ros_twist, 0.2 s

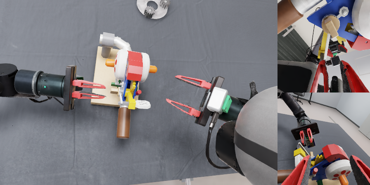R 293 -2 294, 47 86 -18, 85 -39 35, 48. L 326 159 198, -18 -97 13, 86 -9 51, 17. Camera 153 198 700, 31 -25 -92, -10 -97 24

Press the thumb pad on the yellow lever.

right_twist: {linear: {x: -0.001, y: -0.009, z: 0.006}, angular: {x: 0.00, y: 0.00, z: 0.00}}
right_gripper: {position: 0.050}
left_twist: {linear: {x: 0.000, y: 0.000, z: 0.000}, angular: {x: 0.00, y: 0.00, z: 0.00}}
left_gripper: {position: 0.018}
